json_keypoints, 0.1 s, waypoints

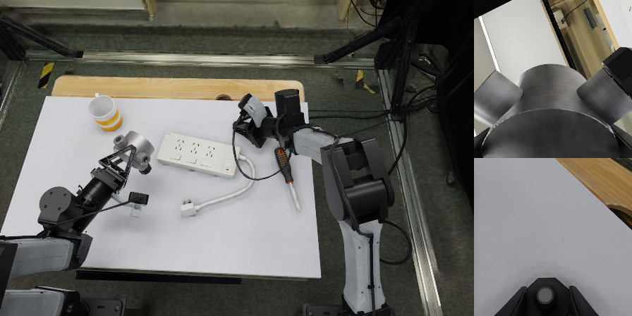R 507 -47 17, 36 77 -52, 89 -44 -4, 27. L 336 205 153, 87 -50 -2, 17 34 -93, 72. Camera 15 -43 832, 43 0 -90, 3 -100 1
{"right": {"points": [463.9, -139.4, 79.7, 485.9, -36.1, 18.1, 528.2, -57.1, 16.0]}, "left": {"points": [232.3, 264.2, 155.8, 344.3, 220.0, 110.9, 328.5, 189.1, 196.0]}}

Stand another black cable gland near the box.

{"right": {"points": [445.5, -141.7, 141.1, 472.1, -49.5, 67.2, 502.5, -64.7, 67.0]}, "left": {"points": [232.5, 264.5, 156.5, 342.8, 217.2, 119.2, 329.9, 191.9, 188.7]}}
